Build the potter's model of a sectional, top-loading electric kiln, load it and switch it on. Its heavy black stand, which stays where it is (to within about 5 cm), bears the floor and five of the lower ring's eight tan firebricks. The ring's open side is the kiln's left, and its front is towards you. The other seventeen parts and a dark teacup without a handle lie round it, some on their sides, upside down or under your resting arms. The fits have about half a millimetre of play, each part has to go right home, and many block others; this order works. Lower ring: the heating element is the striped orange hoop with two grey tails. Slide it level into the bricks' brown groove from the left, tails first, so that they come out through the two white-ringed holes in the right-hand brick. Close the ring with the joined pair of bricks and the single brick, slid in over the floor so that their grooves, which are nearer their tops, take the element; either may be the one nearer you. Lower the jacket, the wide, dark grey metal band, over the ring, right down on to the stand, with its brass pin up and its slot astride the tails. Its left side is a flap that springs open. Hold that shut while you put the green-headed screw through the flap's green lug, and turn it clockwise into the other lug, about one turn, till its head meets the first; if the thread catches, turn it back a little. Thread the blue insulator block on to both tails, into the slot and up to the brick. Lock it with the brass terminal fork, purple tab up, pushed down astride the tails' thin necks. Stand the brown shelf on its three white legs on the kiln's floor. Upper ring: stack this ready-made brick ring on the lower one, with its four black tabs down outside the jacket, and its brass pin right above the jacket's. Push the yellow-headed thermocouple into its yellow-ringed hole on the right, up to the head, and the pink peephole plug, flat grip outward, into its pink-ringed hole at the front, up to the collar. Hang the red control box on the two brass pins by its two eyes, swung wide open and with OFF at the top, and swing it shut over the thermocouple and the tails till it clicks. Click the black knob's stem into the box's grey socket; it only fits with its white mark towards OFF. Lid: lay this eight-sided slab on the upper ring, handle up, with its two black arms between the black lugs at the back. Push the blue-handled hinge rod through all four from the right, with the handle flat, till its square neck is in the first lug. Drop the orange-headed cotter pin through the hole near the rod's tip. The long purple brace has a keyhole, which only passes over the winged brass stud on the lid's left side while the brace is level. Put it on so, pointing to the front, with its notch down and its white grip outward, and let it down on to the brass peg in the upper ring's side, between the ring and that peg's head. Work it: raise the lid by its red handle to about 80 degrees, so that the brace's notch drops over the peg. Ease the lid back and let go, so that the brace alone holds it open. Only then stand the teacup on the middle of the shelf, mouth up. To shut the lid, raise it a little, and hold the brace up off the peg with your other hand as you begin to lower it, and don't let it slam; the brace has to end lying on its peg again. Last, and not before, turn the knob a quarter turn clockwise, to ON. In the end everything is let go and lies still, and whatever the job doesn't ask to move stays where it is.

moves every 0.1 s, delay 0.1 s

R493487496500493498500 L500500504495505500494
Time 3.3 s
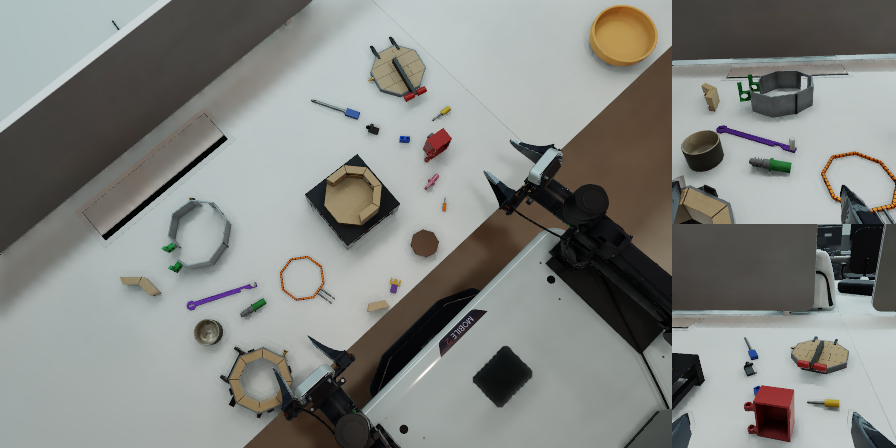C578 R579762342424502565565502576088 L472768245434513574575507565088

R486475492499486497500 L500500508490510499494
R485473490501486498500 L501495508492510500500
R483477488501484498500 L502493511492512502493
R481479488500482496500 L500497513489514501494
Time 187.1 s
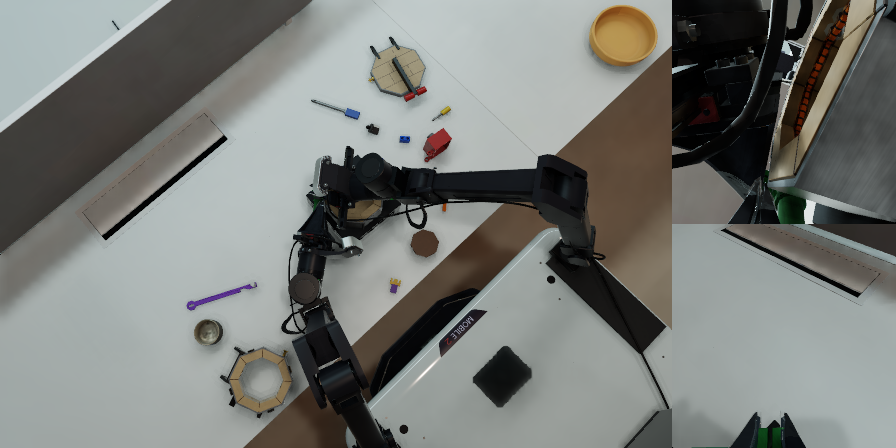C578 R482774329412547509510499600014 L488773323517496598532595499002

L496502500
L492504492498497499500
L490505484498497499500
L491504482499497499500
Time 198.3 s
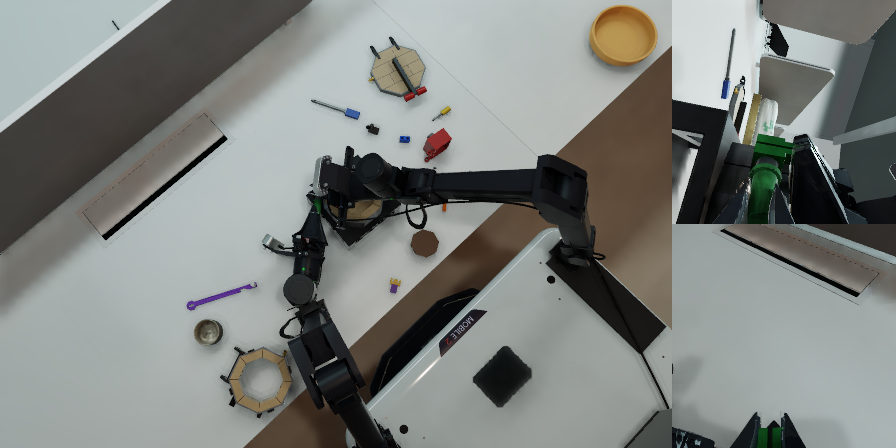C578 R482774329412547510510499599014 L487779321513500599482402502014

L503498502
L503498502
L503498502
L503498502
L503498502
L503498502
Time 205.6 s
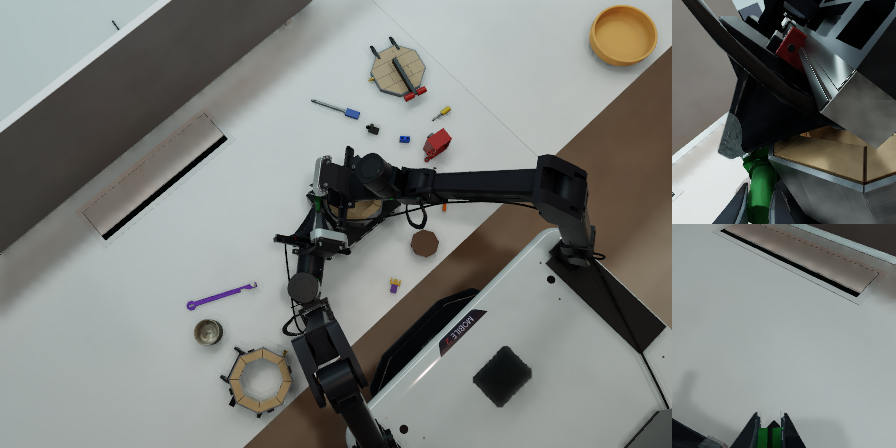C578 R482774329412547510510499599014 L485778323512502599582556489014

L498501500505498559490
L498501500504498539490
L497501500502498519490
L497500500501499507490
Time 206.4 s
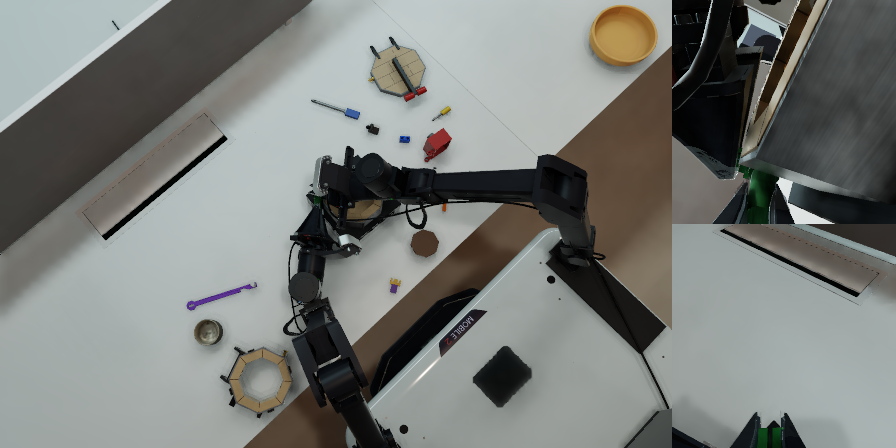C578 R482774329412547510510499599014 L485778323511502599537593494014

L497500500
L497501500
L497500500
L497500499
L497501499
L497500500
L497500500
L497500500
L497500500
L497501499
L497500499
L497500500
L497500500
L497500500
L497500499
L497501499
L497501500
L497500500
R498498496 L497500499
R497496494 L497500500
R498497494500499500514 L497501500
R498497494500499500511 L497500499
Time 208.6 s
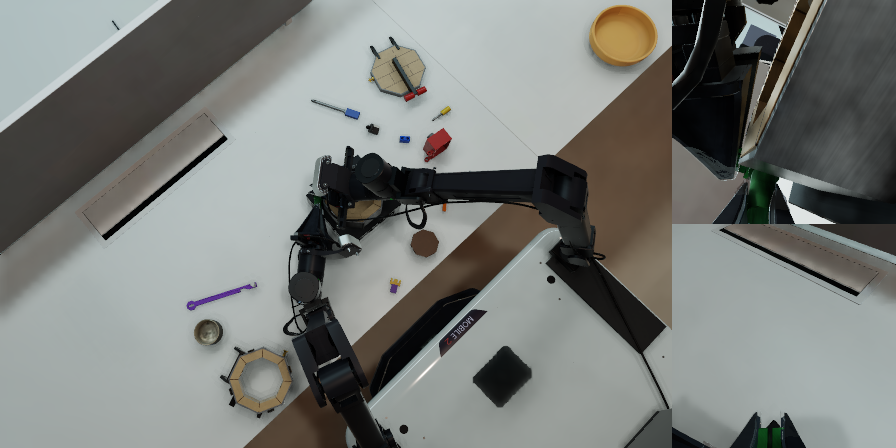C578 R482774329413548510511499599015 L485778323511502599537593494014

R498497495500499501507 L497500499
R498497499 L497500500
R498496499 L497501500
R498496499 L497501499
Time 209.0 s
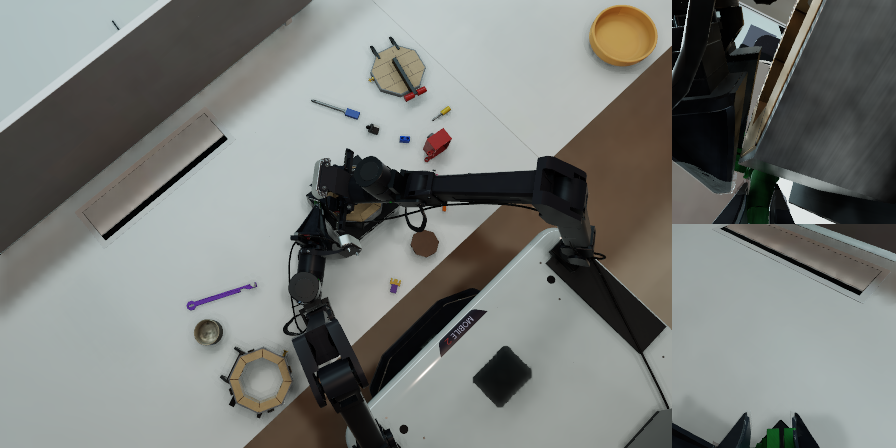C578 R482774327413548510511499599025 L485778323511502599536593494014

R498496499 L497500499
R498497499 L497500500
R498497499 L497500500
R498496499 L497501500
R498496499 L497501499
R498497499 L497500499
R498497499 L497500500
R498496499 L497501500
R498496499 L497501500
R498497499 L497500499
R498496499 L497500499
R498496499 L497500500
R498497499 L497501500
R498496499 L497501499
R498496499 L497500499
R498496499 L497500500
R498497499 L497501500
R498497499 L497501499
R498497499 L497500499
R498496499 L497500500
R498497499 L497501500
R498497499 L497501499
R498496499 L497500499
R499497499 L497500500
R499497499 L497501500
R499496503500498501505 L497501499500499500514
R499495507500498501505 L497500499500499500511
R500495508 L496499487500499499507
R500495509 L499498474500500498500
R504483509502502501500 L503484471499501491500
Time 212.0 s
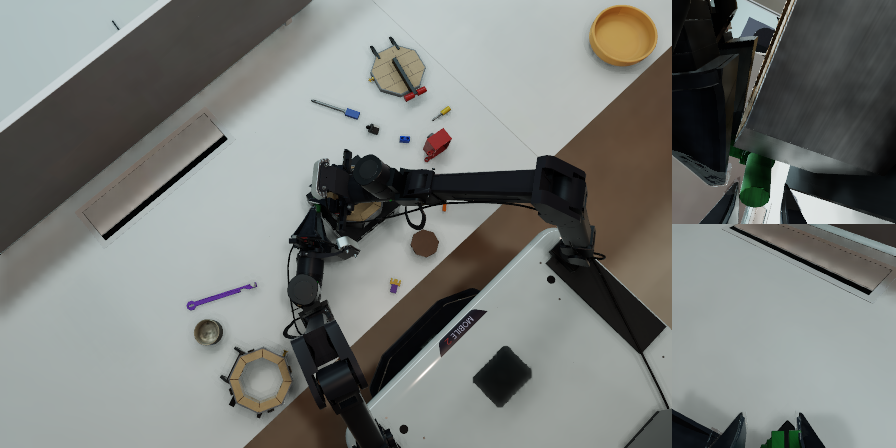C578 R481775326413548506508501600030 L483779320508504600536593493024

R507471509502502501500 L507471475498502485500
R512467512500505499500 L510468478497502482500
R514465515498508499500 L509474478495501480500
R516472521495513497500 L509478478493502478500
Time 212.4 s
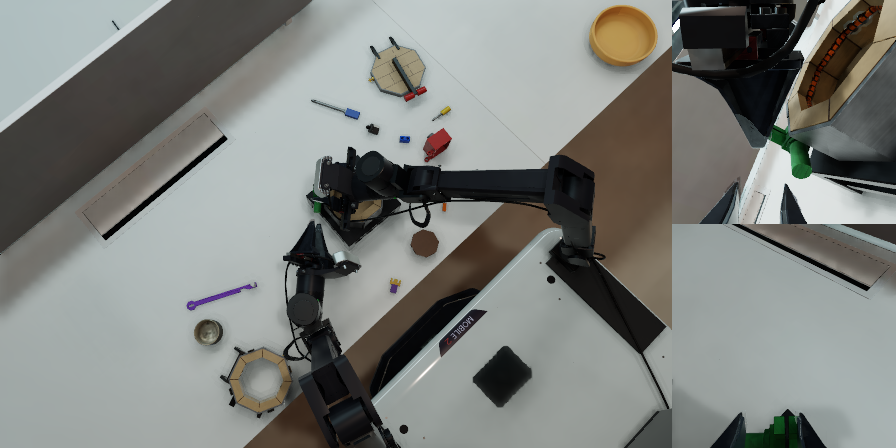C578 R484770326415552505508503600030 L484769310508505600551586492024

R519480529493518494500 L509479478493502478500
R521488536492521491500 L510482477493502478500
R521489539492522491500 L510483477493501478500
R520491539492522491500 L510484478494501478500
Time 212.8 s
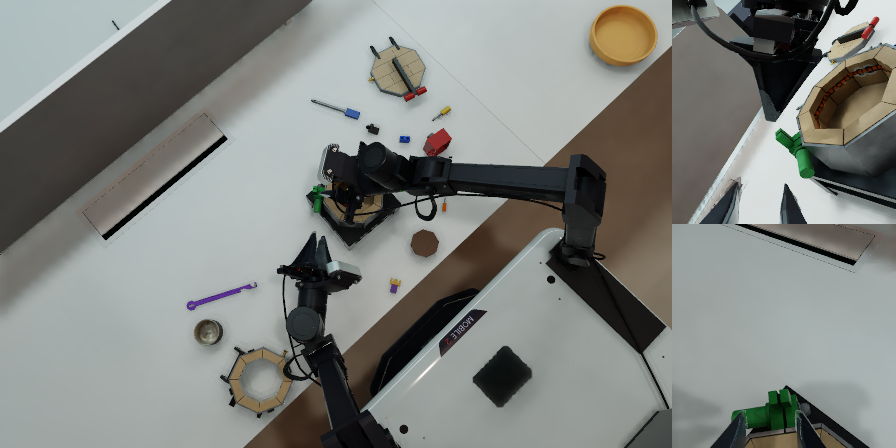C578 R490765328421561508521515597030 L486761302509511599570570486024

R520492538492522491500 L510485478494501478500
R520495538493522490500 L510487477493502478500
R520500538493521489500 L510487477493502478500
R521502539493521489500 L511488478493502478500
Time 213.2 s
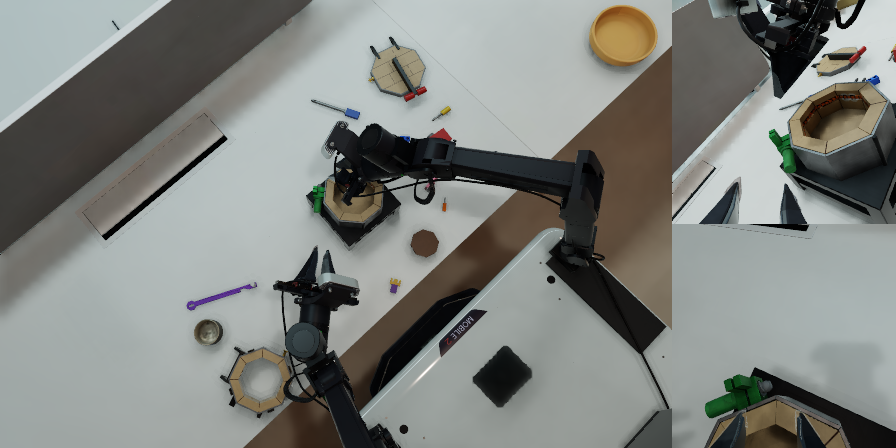C578 R495764335432572513542525587030 L488754293510516598585549483024

R521502538493521489500 L511487479494502478500
R521503539493521489500 L510488478495501478500
R522504538493520489500 L510490478494501478500
R523506537493520489500 L510490478494502479500
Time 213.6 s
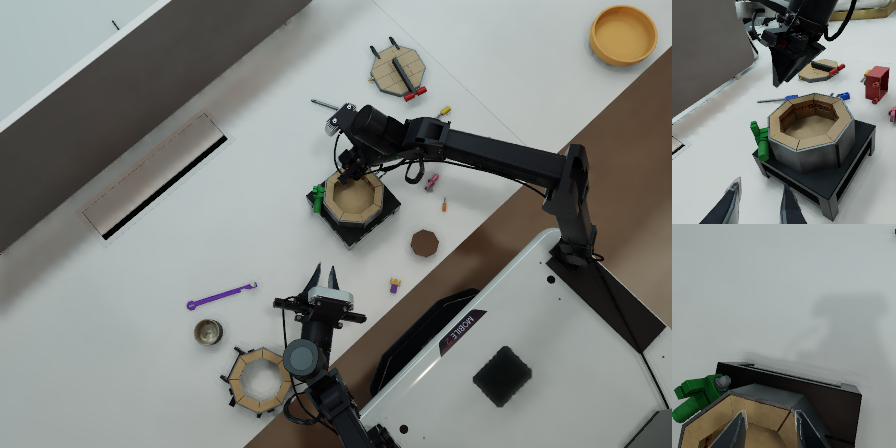C578 R500766342445583513562529573030 L491750284514521597595524481024

R523507537493520489500 L511491478494502479500
R524509535493519489505 L509495487497502486500
R525510534493519489505 L506498495499503493500
R527510534493519488500 L504498499500502497500
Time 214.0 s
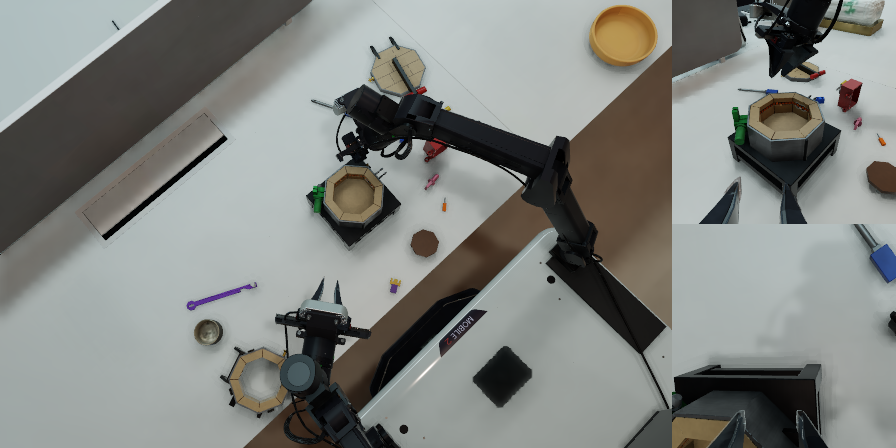C578 R506770350459591510579529555033 L493748278517524596598504481024

R528510534493519488500 L504498500501502498500
R531513533492518488500 L503496500
R533514531492518488500 L503496501
R534515530493518488500 L503497501
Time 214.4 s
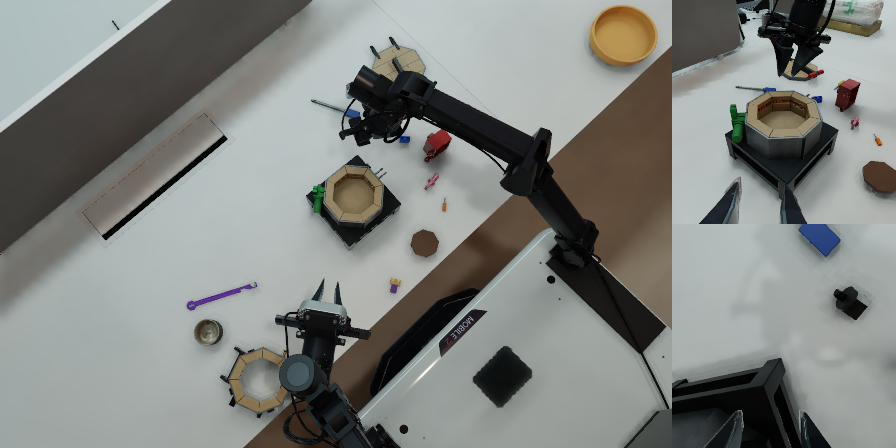C578 R513775357473596502591525534034 L493748277518524595598502481024

R535515529493517487500 L503496500
R536514527494516488500 L503497500
R535513523495514489500 L503497500
R530509522497512491500 L503497500
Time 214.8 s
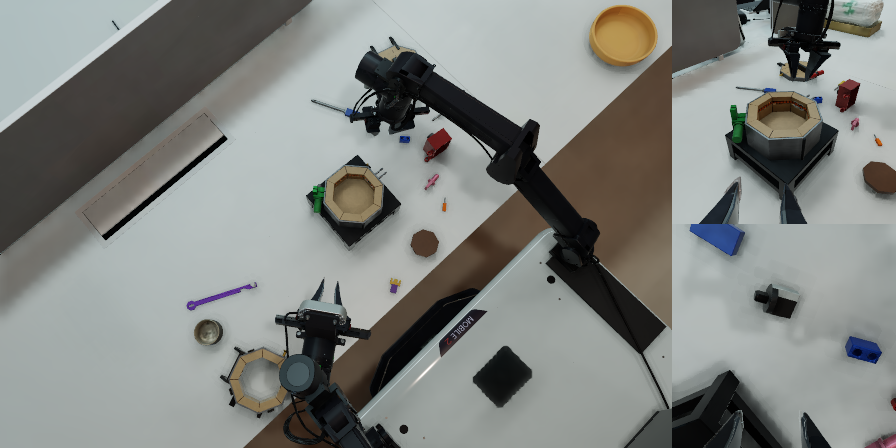C578 R523782363485599492598516513034 L493748278518524596598503481024

R521504518500507494500 L503497500
R520503516501506494500 L503497500
R519503516501506495500 L503497501
R520504517501506495500 L502497501
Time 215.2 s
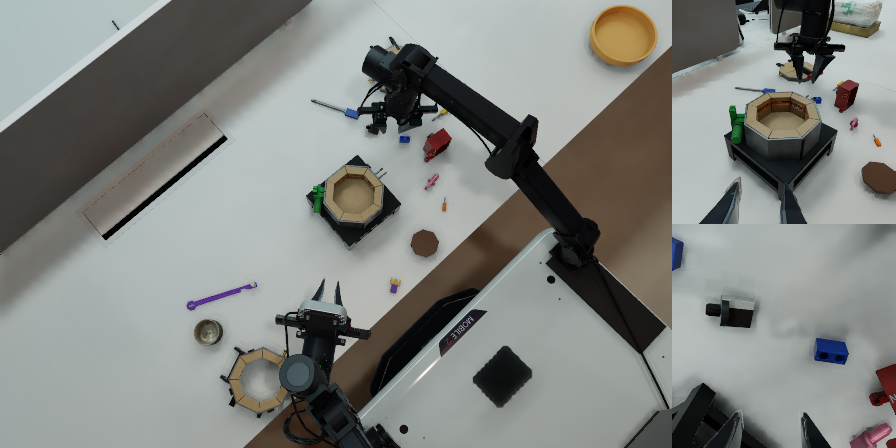C578 R528785364490599486599511504034 L494747278518523596598502480024

R520504518501505495500 L502498500
R518502516502505495500 L502499500
R518502515502504495500
R518502515502504495500
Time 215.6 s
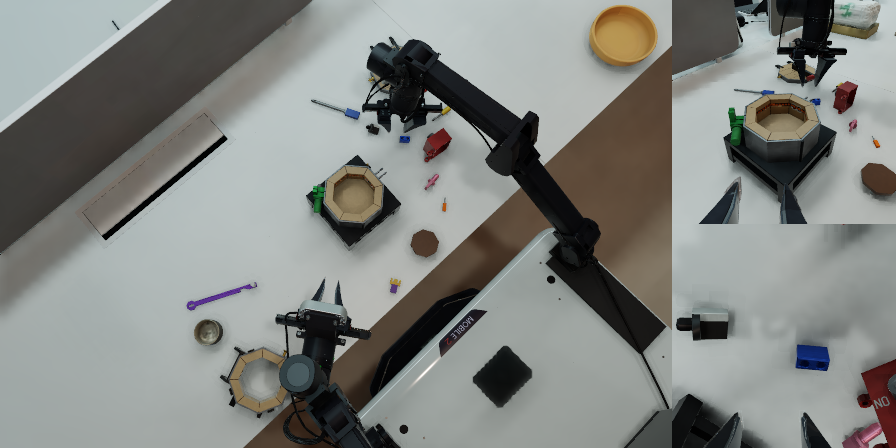C578 R531787366492598483600508500034 L494747278518523596598503480024

R518502515502504495500
R517502515503504495500
R514500514503503496500
R512499514504502497500
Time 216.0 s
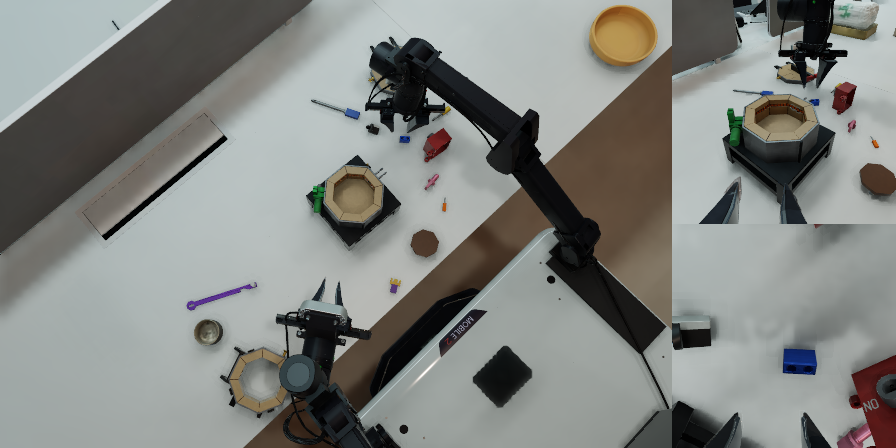C578 R532788366493598481600506497034 L494747278519523596598502480024

R512498513504501497500
R512498514504501497500
R511497514505501497500
R512497514504501497500
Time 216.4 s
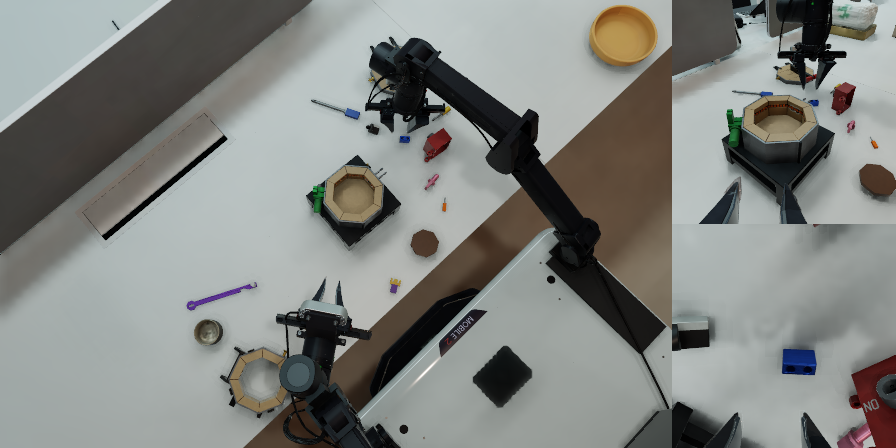C578 R532788366493598481600506496034 L494747278519522596598502480024

R512498514504502497500
R512498513504501497500
R512498514504501497500
R511498514504501497500
R512498514504501497500
R512498513504501497500
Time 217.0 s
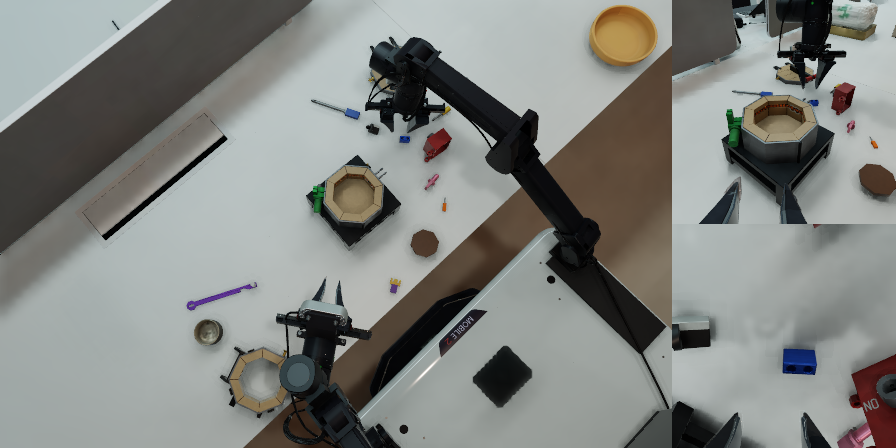C578 R532788366493598481600506496034 L494747278519522596598502480024

R512498513504502497500
R512498513504502497500
R511498514505501497500
R511497514505501498500
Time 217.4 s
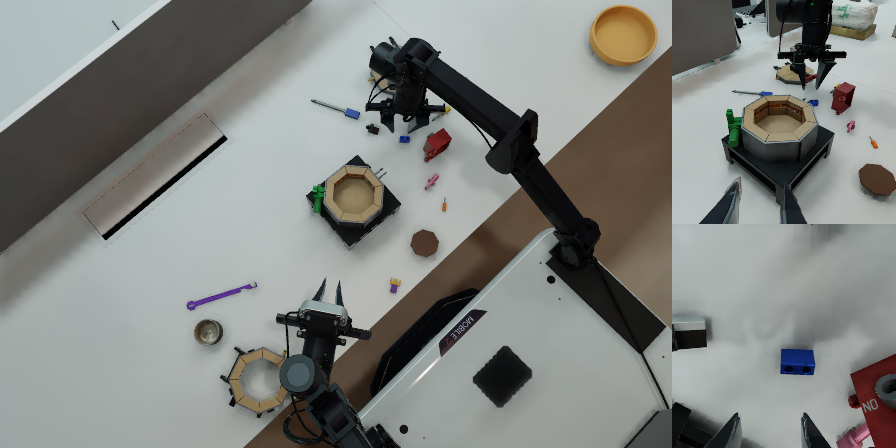C578 R533788366494598480600505496034 L494747278519522596598502480024

R511496515505501498500
R510495515505501498500
R510494515505501498500
R512497513504501497500
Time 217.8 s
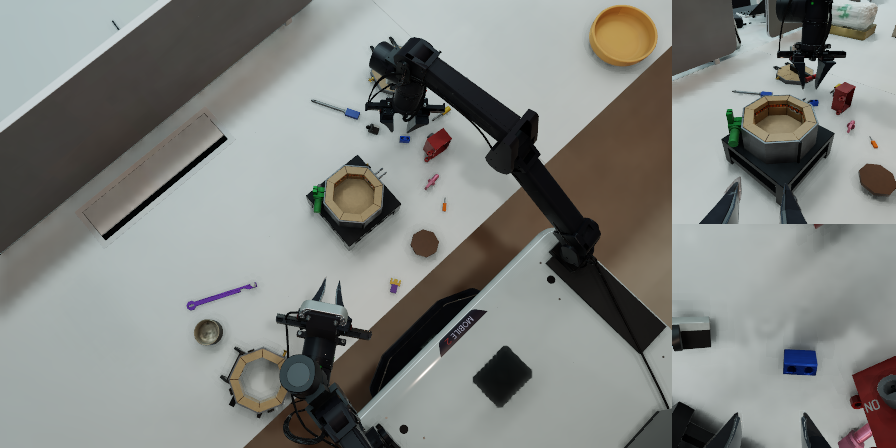C578 R532788366493598481600506496034 L494747278519522596598502480024

R512499513504501497500
R512499513504501497500
R512498514505501497500
R511497514505501497500
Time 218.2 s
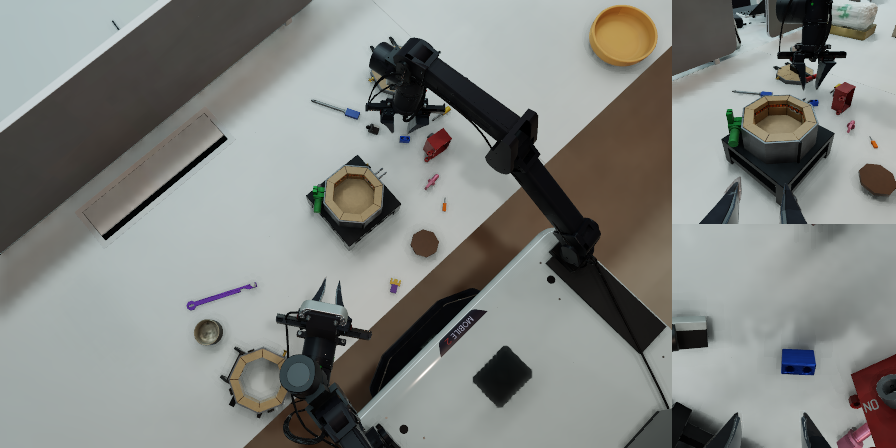C578 R533789366494598480600506496034 L494747278519522596598502480024

R511496514505501498500
R511496515505501498500
R511496515505501497500
R511495515505501498500
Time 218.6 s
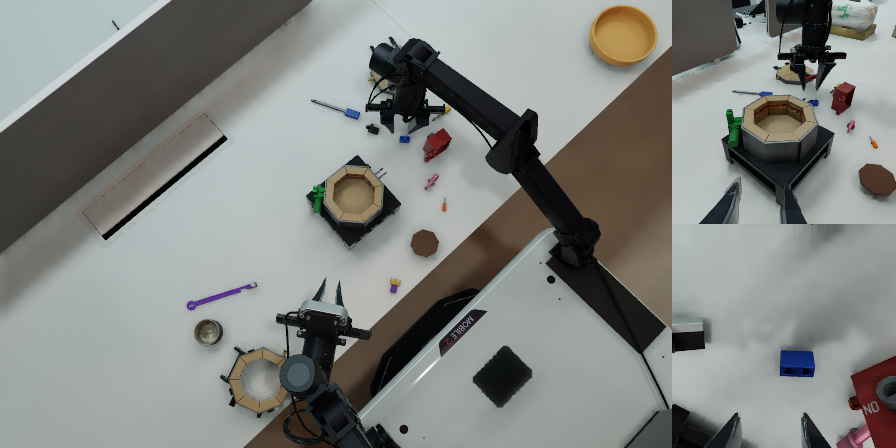C578 R533789366494598481600506496034 L494747278519522596598502480024

R512497514505501497500
R512498513504501497500
R511497514505502497500
R511497514505502497500
